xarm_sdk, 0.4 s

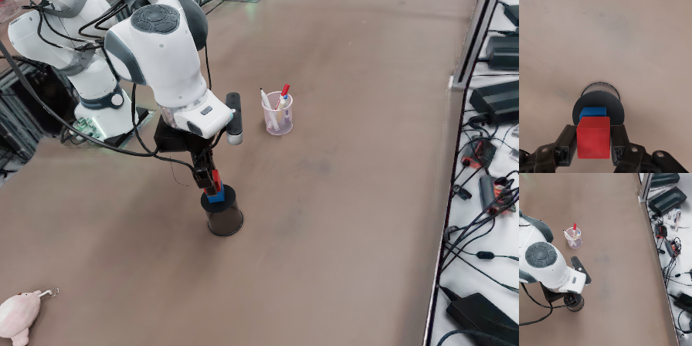R 511 -208 158, 0 0 -100, 50 -87 0, 35. Camera 878 -596 738, -35 57 -74, 91 41 -12
arm.set_servo_cartesian([511.5, -208.2, 158.4, -179.9, 0.0, 29.7])
arm.set_gripper_position(466)

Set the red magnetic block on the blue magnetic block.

arm.set_servo_cartesian([511.3, -205.5, 157.5, -179.7, 0.0, 29.5])
arm.set_gripper_position(3)
